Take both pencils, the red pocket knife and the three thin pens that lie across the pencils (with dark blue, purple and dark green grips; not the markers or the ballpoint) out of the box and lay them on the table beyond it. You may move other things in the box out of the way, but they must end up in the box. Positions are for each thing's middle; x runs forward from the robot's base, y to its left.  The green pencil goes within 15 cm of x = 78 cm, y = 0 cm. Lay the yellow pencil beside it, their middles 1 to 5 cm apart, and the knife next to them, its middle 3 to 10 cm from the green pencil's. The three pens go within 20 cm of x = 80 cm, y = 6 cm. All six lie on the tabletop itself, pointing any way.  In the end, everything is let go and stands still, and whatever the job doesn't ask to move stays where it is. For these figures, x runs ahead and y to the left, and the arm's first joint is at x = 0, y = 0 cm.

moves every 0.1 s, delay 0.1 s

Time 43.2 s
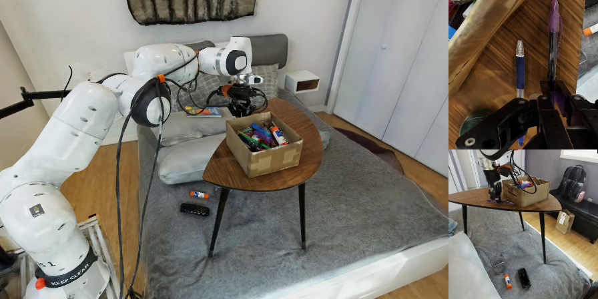C536 R519633481504599489412509547008e440562395

R503511502
R503509503
R503508503501498498492
R503508503
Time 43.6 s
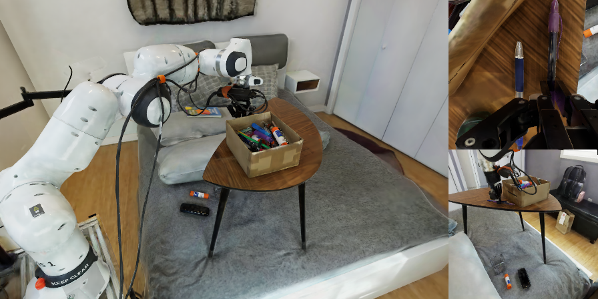C536 R519634481504599489412509547008e441562395

R502508502
R501505501
R500502500
hold
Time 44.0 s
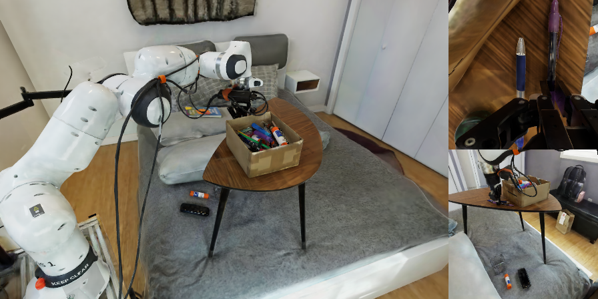C536 R520636482506599489411510545008e441562395

hold
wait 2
R498500500500500500514
R498499500500500500510
R498499499500500501509
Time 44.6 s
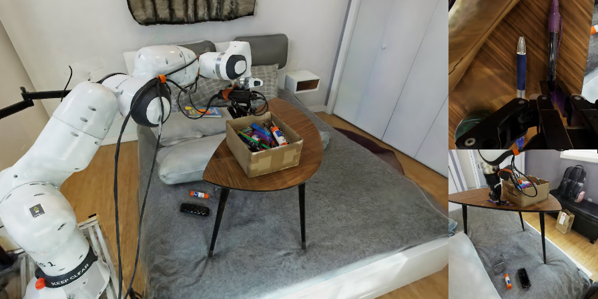C536 R520636482506599489411510545016e440562395

R499498499
R499497499
R499497499
R499498499
R499498499
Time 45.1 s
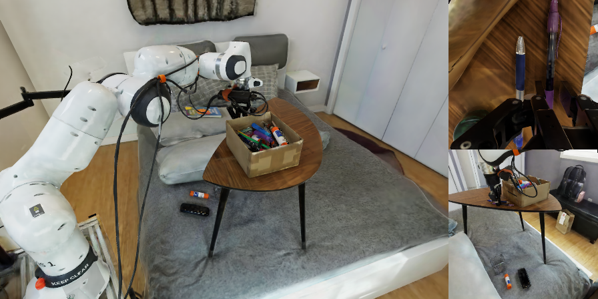C536 R520636482506599490411510545018e440562395

hold
hold
hold
R499491500
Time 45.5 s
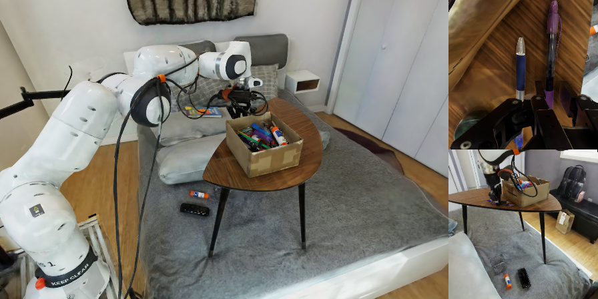C536 R519636482506599489411510545018e440561395

R500482501
R500464498501499500500
R500451495502499499500
R501440488504498499500
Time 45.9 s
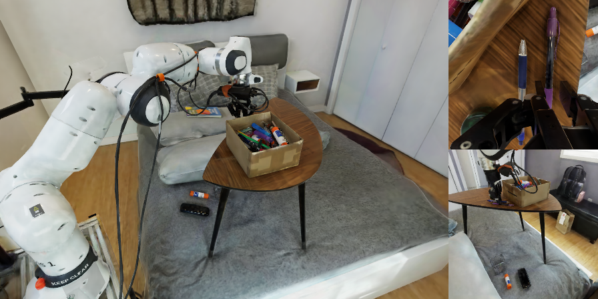C536 R519628481506599489411510545018e440559393

R500435481505497499500
R501438470506497500500
R500444461507497501500
R501457449508496501500
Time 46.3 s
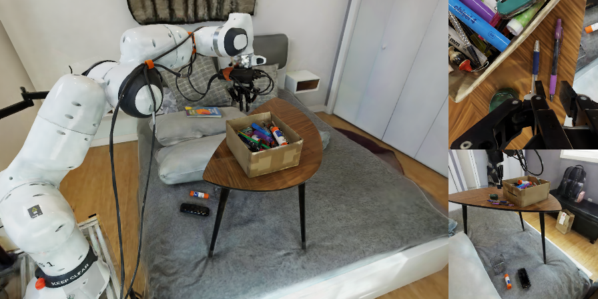C536 R522608475508600495410510542018e437549386

R503467442509496501500
R505483433510496500500
R506495427511496500500
R507508424511497500500
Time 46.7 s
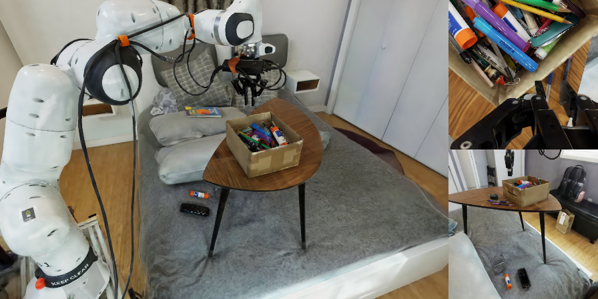C536 R526598457507600504408505539018e432535373

R507516424511497500500
R508523429510498500500
R508527435510498499500
R508530450509498499500
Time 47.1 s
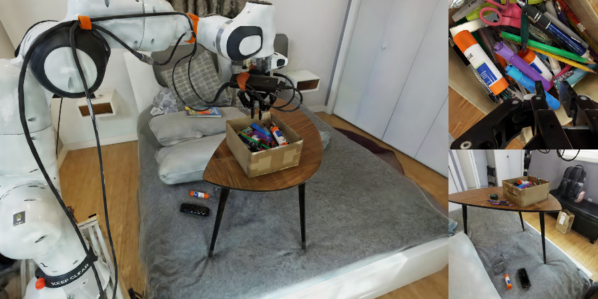C536 R529603434505599512407500536018e426526361

R507532463507499498500
R505522480505500498500
R503511493504500497500
R503502501504500497500
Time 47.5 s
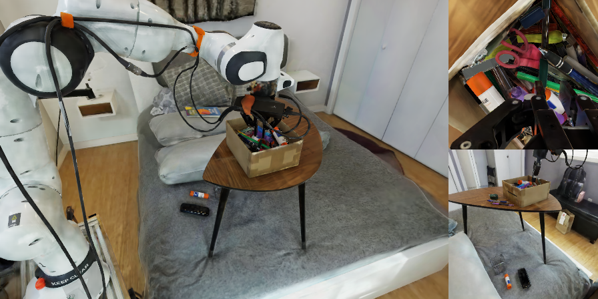C536 R530611425504599516406498534018e423524356

R504496503503501497500
R505495503503501497500
R506496503503501497500
R505498502502501498500
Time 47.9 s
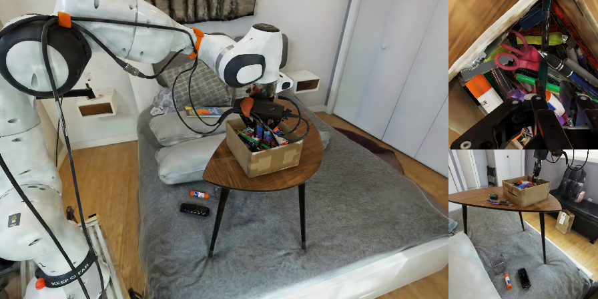C536 R530611425505598517406499534018e423523356

R503499501
R502500500
hold
hold
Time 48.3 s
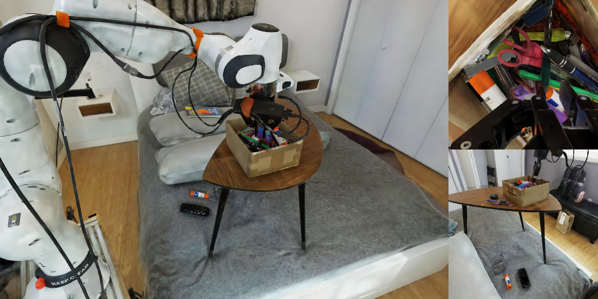C536 R531610425507598518406500535018e422523356

hold
hold
hold
hold
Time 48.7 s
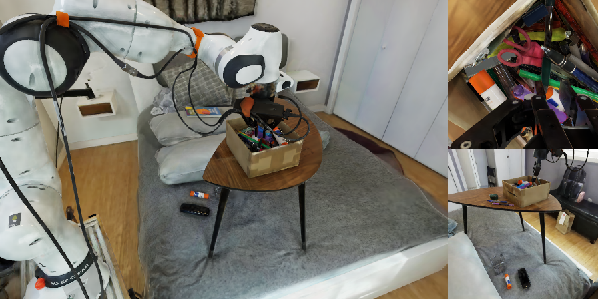C536 R531610425507598518406500535018e422523356

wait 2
R500508501
R500515502500501500500
R500516503
R501518503
R503517504
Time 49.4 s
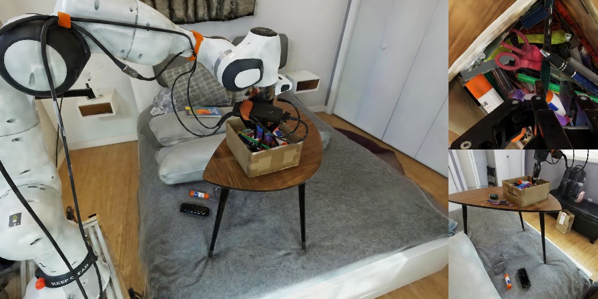C536 R530614425507598518406500535018e422523356

R504516505
R504514505
R504513505
R504512505
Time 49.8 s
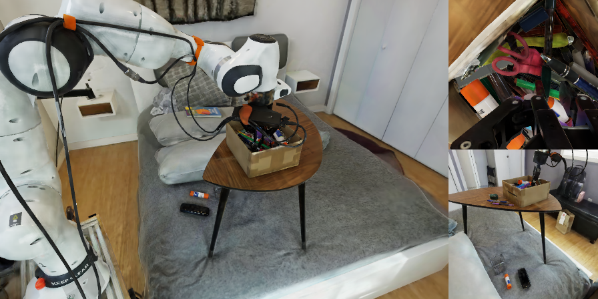C536 R530617426507598518406500535018e423524357

R504512505
R504513505
R504511504
R504508504
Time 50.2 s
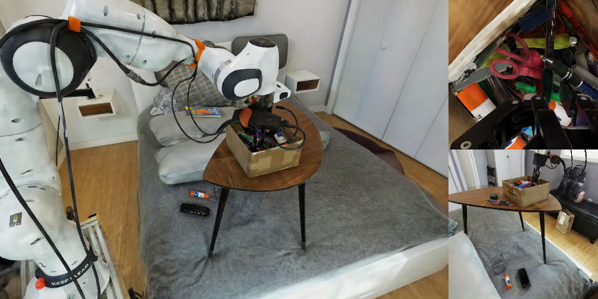C536 R530620426507598518406500535018e424524357

R504505504
R503504503
R503504503
R503504503
R503503503
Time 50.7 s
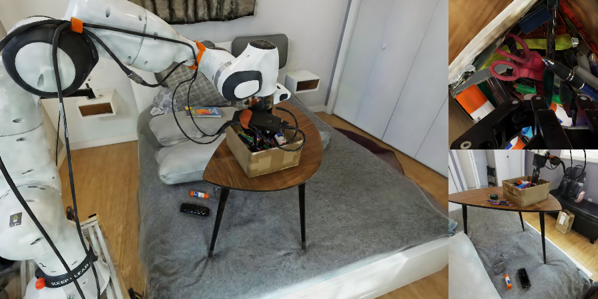C536 R531620426507598518407500536018e424524357

R503502503
R503501503
R502499503
R502498503
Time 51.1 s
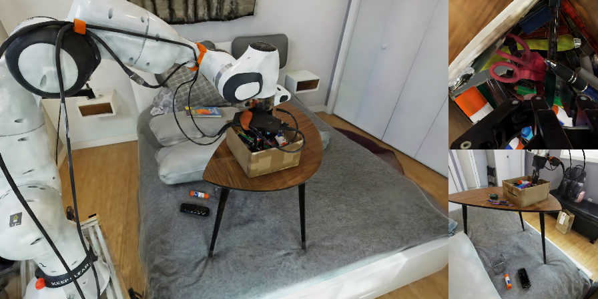C536 R531621426507598518407500536018e425525358

R501498502
hold
hold
hold
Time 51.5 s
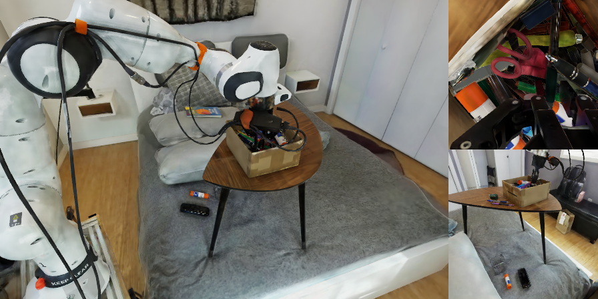C536 R531621427507598519406500535018e425525358

hold
R499500499500501501482
R499500499500501501482
R499500499500501501485
R499500499500500501490
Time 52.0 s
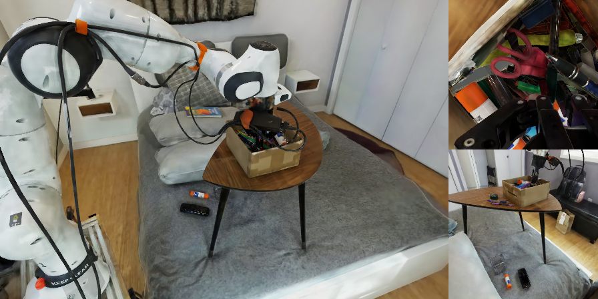C536 R531621427507598519407500536010e425525358

R499500499500500501490
R499500499500500501490
hold
hold
hold
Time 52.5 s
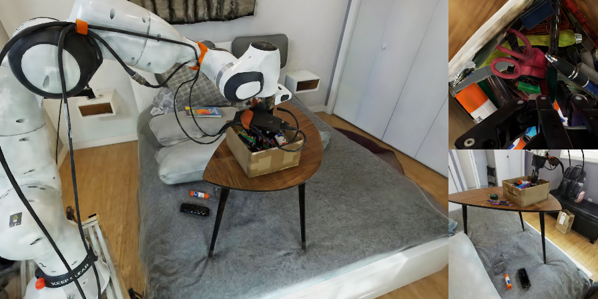C536 R531621427507598519407499536010e425525358

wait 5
R501497500
R503493502
R506489504
R509487505
R513487507
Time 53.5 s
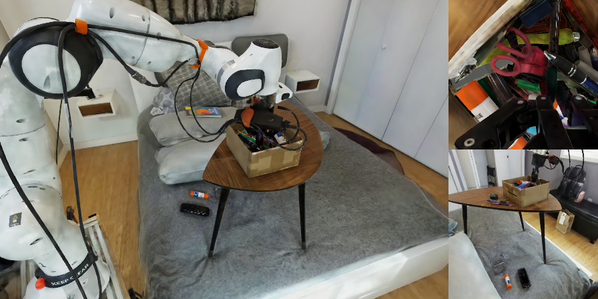C536 R532618428505598519407498536010e426525358

R515488508
R517488509
R518487510499501499490
R520487512495508503490
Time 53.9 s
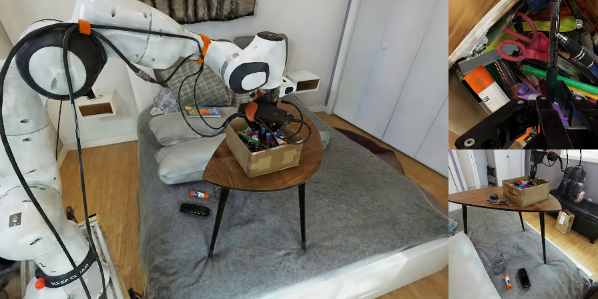C536 R535615430505598519406498535010e428527359

R521486514492514506490
R523486517491519508490
R526488521491522508490
R528489523493524508490
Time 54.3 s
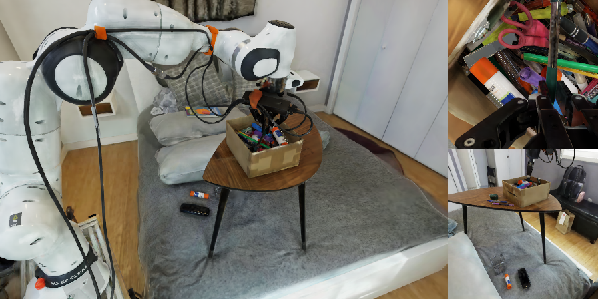C536 R537610433497599514414491550010e435532363

R530490524494525507490
R531491525497526506490
R530491528500526505490
R528492530503526504490
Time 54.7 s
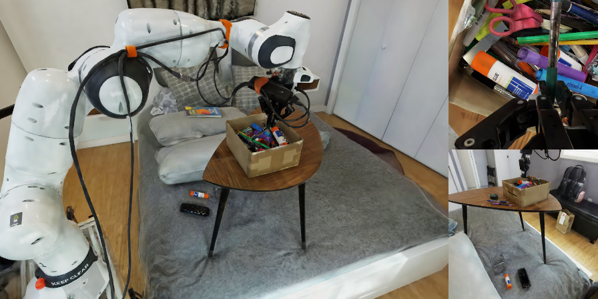C536 R543606438491599513431485571010e445542369

R527492531506526503490
R526492531508526502490
R526492531509526501490
R526493529510526501490
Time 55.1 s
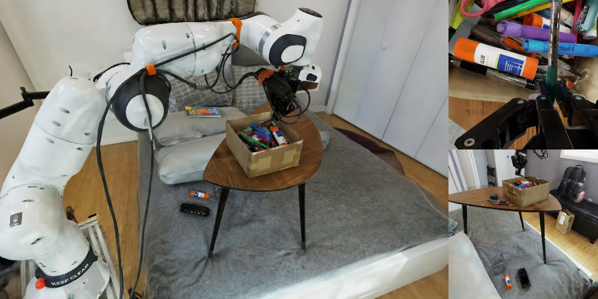C536 R549604446490597523452476584010e451550372

R527493530511526500490
R529495531512526500490
R530496531512526500490
R530497531512526501490
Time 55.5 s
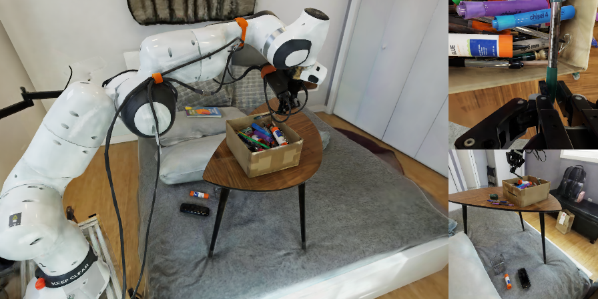C536 R555601454495593536476464590010e454554372

R531498530512526501490
R531500529512526501490
R531502528512526502490
R531506526511526502490
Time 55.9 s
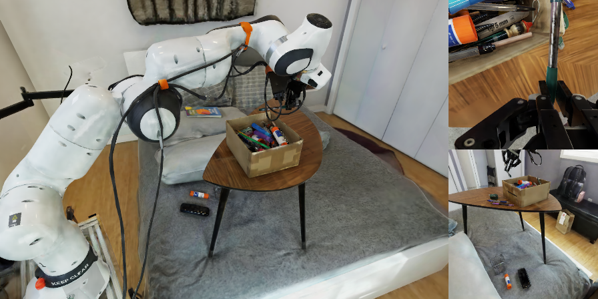C536 R563601461502588548500452588010e456557373

R530509524510527503490
R530516523508528503490
R528522522506528503490
R526532521503528502490
